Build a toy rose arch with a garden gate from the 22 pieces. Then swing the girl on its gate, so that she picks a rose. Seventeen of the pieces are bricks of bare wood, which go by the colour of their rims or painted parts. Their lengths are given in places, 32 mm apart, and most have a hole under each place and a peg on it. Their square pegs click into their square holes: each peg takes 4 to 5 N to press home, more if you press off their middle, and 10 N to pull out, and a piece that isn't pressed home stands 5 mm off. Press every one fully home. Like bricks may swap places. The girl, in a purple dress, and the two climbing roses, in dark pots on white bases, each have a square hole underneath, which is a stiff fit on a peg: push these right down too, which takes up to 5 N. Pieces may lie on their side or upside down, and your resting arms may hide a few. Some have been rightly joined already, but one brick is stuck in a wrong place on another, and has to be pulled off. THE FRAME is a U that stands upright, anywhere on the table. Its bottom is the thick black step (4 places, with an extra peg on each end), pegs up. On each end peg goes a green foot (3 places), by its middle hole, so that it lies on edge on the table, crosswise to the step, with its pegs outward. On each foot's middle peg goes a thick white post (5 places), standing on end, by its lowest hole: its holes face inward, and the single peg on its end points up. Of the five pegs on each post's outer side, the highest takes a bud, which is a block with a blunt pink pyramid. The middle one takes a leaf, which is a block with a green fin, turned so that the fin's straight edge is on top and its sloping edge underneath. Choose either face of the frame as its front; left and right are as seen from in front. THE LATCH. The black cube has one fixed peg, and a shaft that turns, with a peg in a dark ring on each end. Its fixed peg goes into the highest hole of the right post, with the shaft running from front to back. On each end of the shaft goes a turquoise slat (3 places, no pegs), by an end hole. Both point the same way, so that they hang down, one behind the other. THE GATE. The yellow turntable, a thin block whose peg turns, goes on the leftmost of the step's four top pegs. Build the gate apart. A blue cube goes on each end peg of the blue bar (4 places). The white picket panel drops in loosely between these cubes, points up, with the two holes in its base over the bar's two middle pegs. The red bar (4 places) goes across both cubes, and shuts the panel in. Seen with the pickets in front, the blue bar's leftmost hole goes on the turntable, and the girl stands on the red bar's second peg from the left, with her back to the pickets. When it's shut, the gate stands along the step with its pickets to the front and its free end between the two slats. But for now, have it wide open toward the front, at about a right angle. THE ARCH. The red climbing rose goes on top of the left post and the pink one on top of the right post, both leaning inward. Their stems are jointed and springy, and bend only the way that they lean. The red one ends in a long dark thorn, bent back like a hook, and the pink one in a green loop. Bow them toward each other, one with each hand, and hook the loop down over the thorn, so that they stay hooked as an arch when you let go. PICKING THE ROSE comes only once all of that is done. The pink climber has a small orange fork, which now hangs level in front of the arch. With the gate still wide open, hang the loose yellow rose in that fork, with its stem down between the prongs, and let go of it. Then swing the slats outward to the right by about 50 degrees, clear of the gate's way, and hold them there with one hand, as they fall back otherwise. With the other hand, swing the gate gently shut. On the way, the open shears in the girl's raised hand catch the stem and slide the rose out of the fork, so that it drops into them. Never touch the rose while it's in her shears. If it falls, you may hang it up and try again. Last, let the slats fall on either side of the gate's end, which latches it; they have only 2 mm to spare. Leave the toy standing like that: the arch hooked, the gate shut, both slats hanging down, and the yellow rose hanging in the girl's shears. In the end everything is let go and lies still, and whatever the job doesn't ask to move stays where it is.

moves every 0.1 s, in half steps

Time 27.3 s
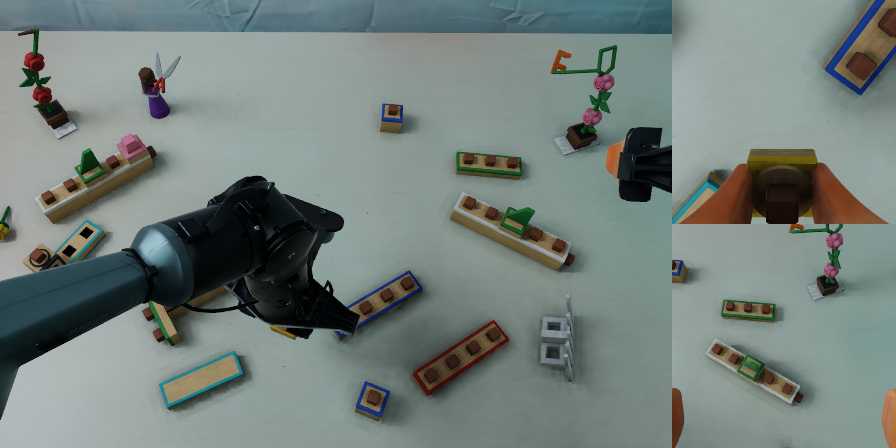C561 R575601328501578563600500499100 L491657314503600502591498459030

L467482582505552503490
L460484581505552503490
L458486581505554503490
L455490576503550504490
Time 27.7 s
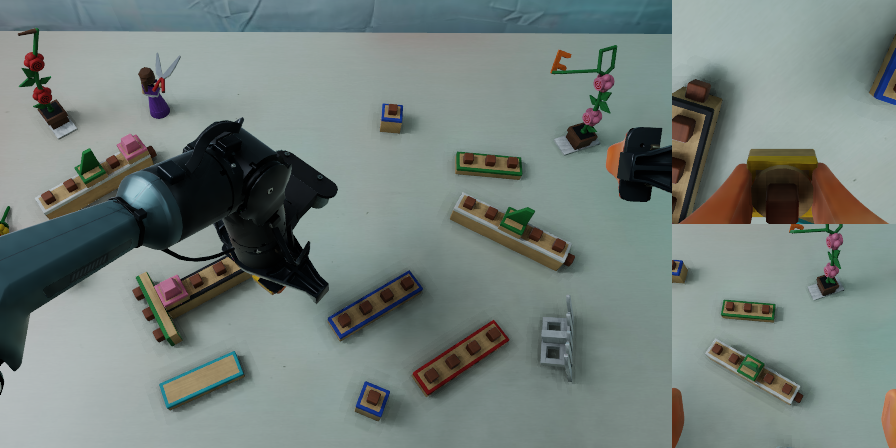C561 R575601328501578563600500499100 L486656327503600503576500435030

L455494565503546504490
L461496552501538504490
L467502539501530504490
L473506528499524504490
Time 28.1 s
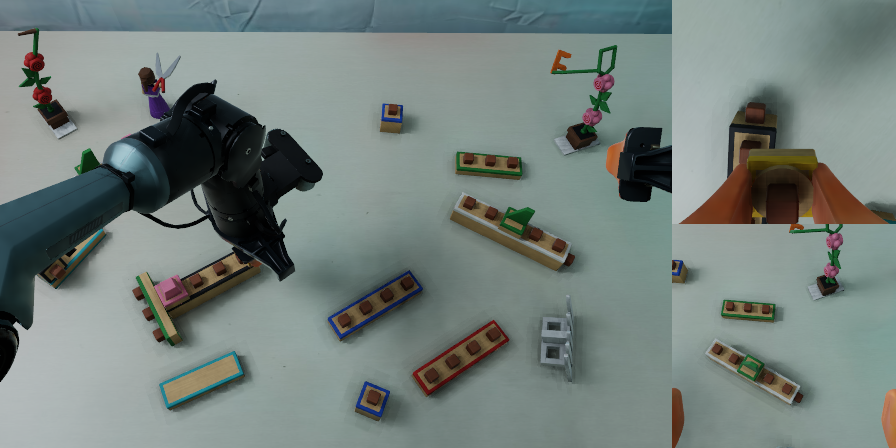C561 R575601328501578563600500499100 L480657335502600502562500421030

L475508521499520504490
L479506520498516502490
L485502517500512502490
L490502512502506500490
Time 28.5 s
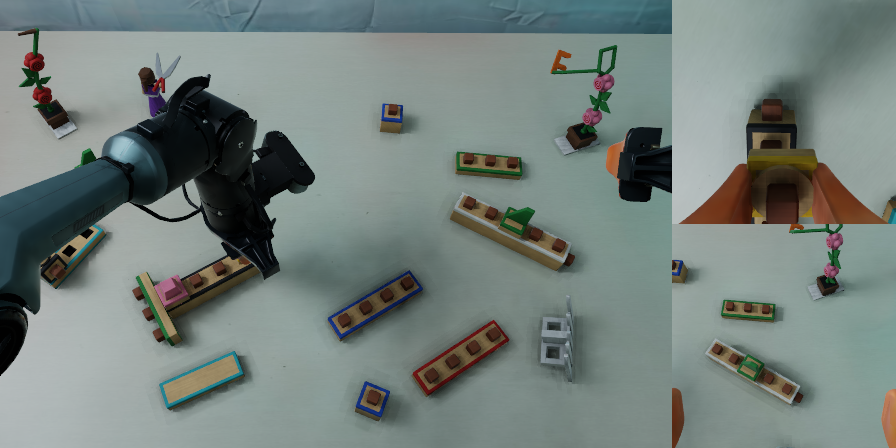C561 R575601328501578563600500499100 L478659336501600500556500417030

L496506509
L495510507
L495514507
L495510507
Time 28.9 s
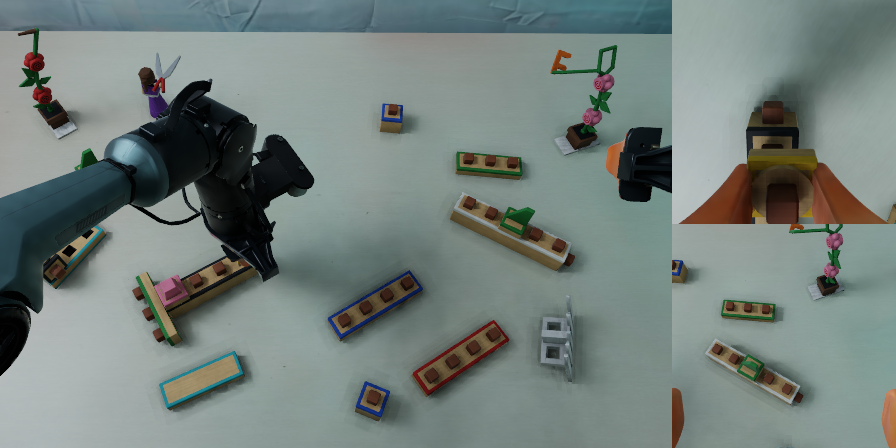C561 R575601328501578563600500499100 L478661336501600501555500417030

L495504507
L495500507
L495498505
L495498505
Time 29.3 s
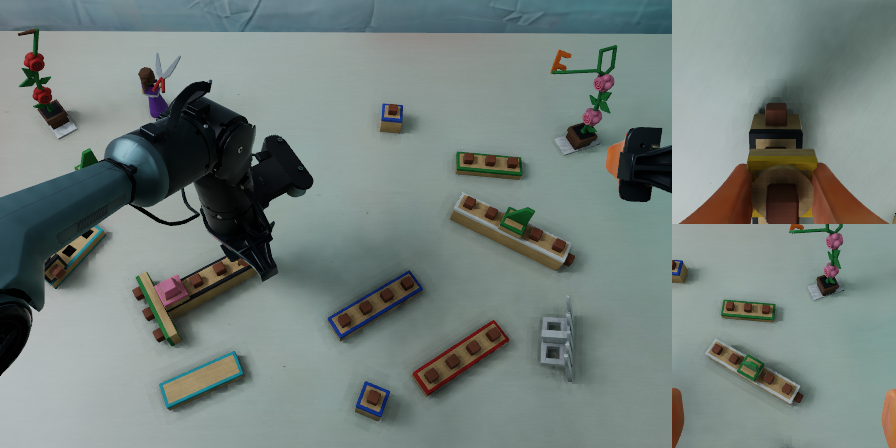C561 R575601328501578563600500499100 L477662337501600501555500417030

L496500503
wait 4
L498502502
L496506503
L496510501
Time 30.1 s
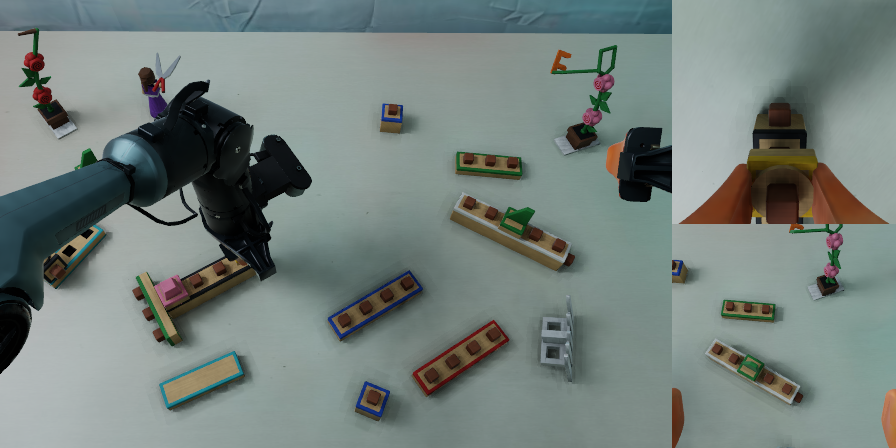C561 R575601328501578563600500499100 L477662337501600501555500416030

L494514501
L496512501
L498508500
L500506500
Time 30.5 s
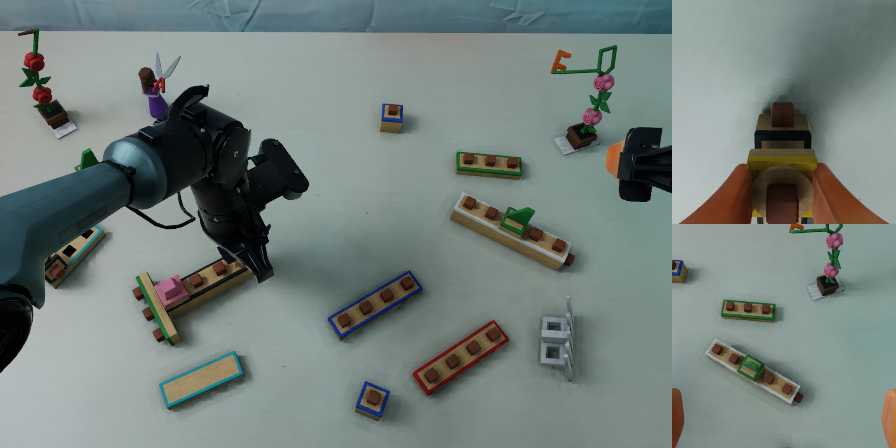C561 R575601328501578563600500499100 L476664337501600501555500416030

L500506500
L498508498
L496508499
L500506498
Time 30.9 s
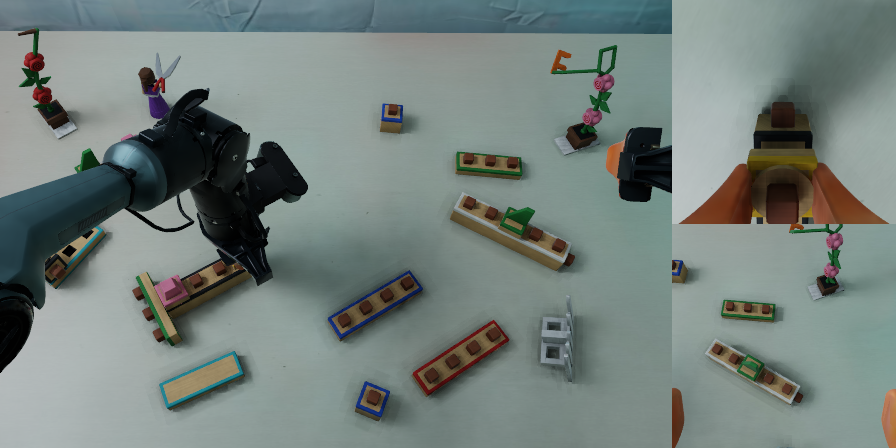C561 R575601328501578563600500499100 L476665337501600501555500416030

L504502497
L506502499
L509502502
L505502505
L503502507
L501502506
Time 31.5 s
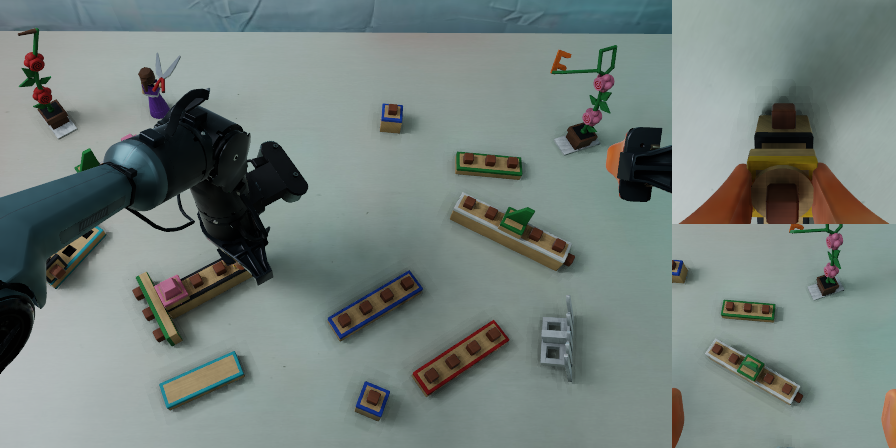C561 R575601328501578563600500499100 L476665337501600501555500416030

L498502502
L500504502
L502504500
L502504500
L502504500
L502504500
L502504500
L502504500
L502504500
L502504500
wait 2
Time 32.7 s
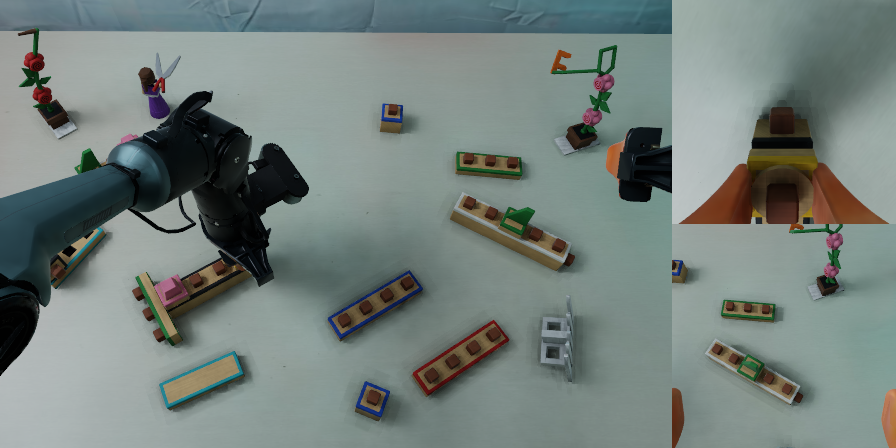C561 R575601328501578563600500499100 L476666337501600501555500416030

L500496500
L500496500
L500496500
L500496500
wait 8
L500500502
L500504502
L500508500
L500510498
L500514498
L500516498
L497522494498500502490
L494528491494500503490
L492534489493500503490
L489538486491500506490
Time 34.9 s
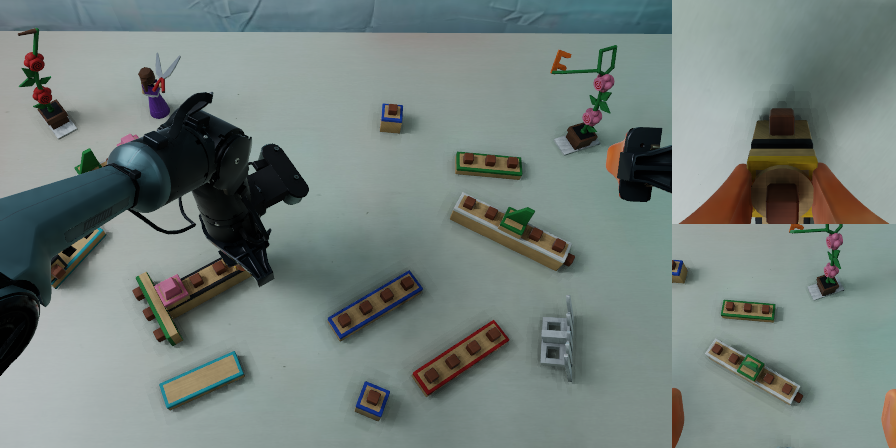C561 R575601328501578563600500499100 L476667337501600501555500416030

L488544482491498506490
L488546480489498506490
L486542480489500506490
L486540480489500506490
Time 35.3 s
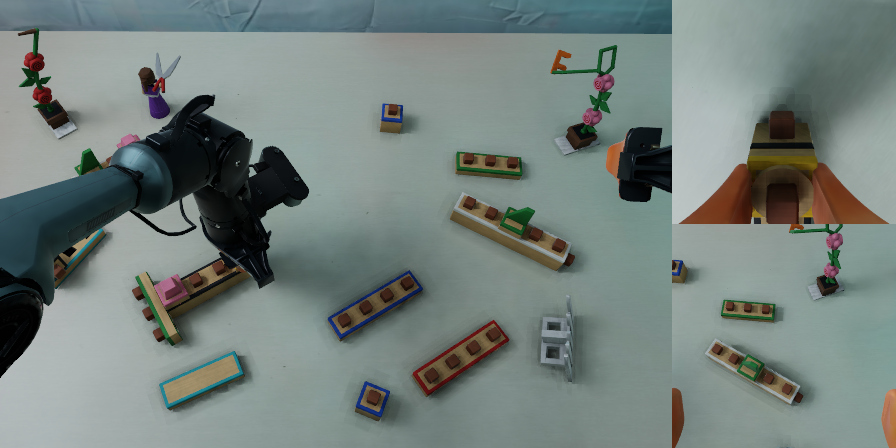C561 R575601328501578563600500499100 L476668337501600501555500416030

L488540480489500506490
L488540480489500506490
L491528485493498505490
L494518489494498503490
L495510495498500500490
L498500498500500500490
hold
L500504498
L500504498
L498504498
L498504498
L500504498
L500504498
L498504498
L498504498
L498504498
L499504496
L500504498
L500504498
L498504498
L498502498
L500504498
L500504498
L500502498
L498502498
L498504498
L498504498
L500504498
L500504498
L499504496
L498504498
L498504498
L498506498
L497512494
L494518491496500503490
L493524487493500503490
L491530485491500506490
L488536482491500506490
L486540478489498506490
L485546476485498509490
L483552473483500509490
L483552473485500509490
L483550473485500509490
L485550472483494507490
L485550472481490506490
L485550472485490505490
L487550472487492507490
L485550472487496509490
L485550472485502509490
L483550475488506510490
L481550475490512512490
L481550475486510513490
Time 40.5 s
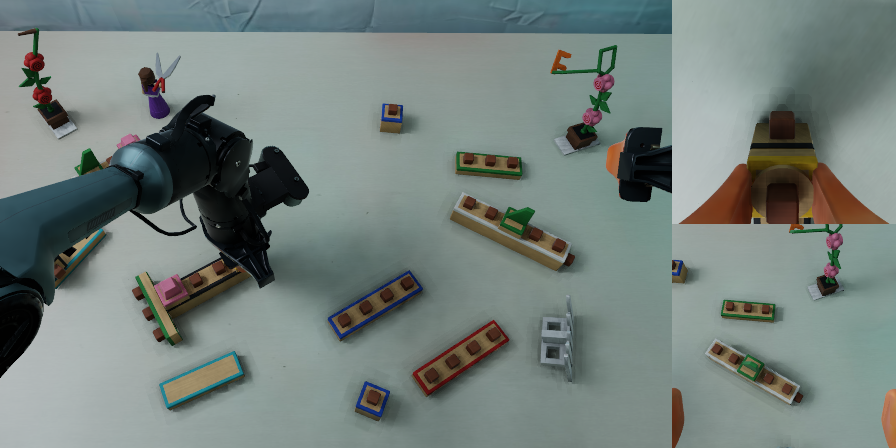C561 R575601328501578563600500499100 L476668337501600501555500416030

L481550473482508512490
L483550473483502509490
L483550475485494507490
L488536482491494504490
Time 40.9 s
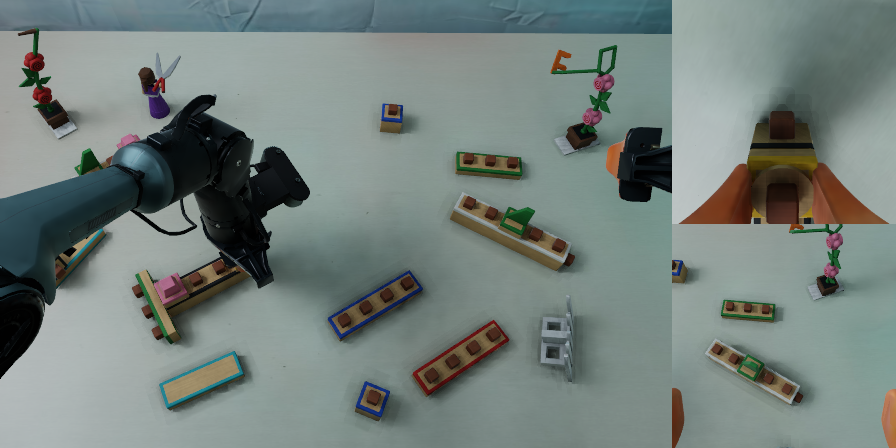C561 R575601328501578563600500499100 L476668337501600501553500415030

L491524485494496503490
L497512493496496501490
L500500498500496498490
hold
L499504496
L499504496
L499504496
L499502496
L499502496
hold
L500502498
L500502498
hold
L500502498
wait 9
R476518504492500510500 L500502498500500502524
